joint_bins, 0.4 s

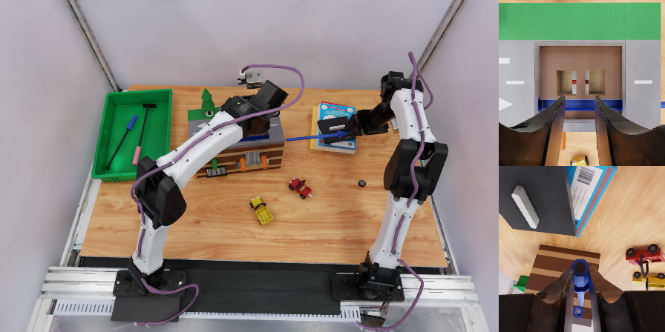R joints -8 126 118 -75 -17 73, 453 -285 131, 15 27 -95, -97 -15 -19, 16. L joints -43 117 118 -55 -37 -39, 419 28 223, 75 11 -65, 15 -99 0, 27. Camera -164 19 960, 51 1 -86, 2 -100 0

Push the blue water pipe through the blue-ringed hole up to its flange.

128 127 127 129 127 128 0 128 128 128 128 128 128 77
